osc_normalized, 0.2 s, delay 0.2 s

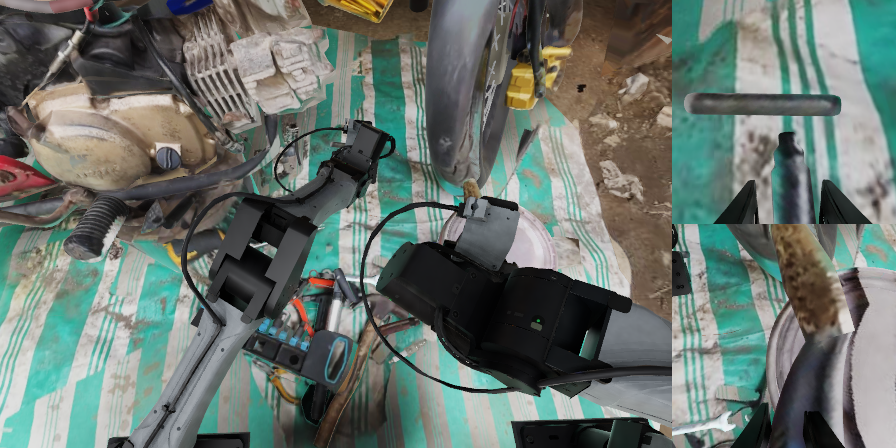R 276 -107 269, 67 -25 -70, -30 -95 6, 17. L 586 11 31, 69 -6 -72, -11 -99 -1, 32. Camera 133 76 715, 39 -2 -92, -3 -100 1

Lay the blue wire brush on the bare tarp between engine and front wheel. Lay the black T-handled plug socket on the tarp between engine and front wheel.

[0.000, 0.000, 0.000, 0.000, 0.000, 0.000, 1.00, -0.122, -0.012, 0.074, 0.026, -0.009, -0.082, 0.32]
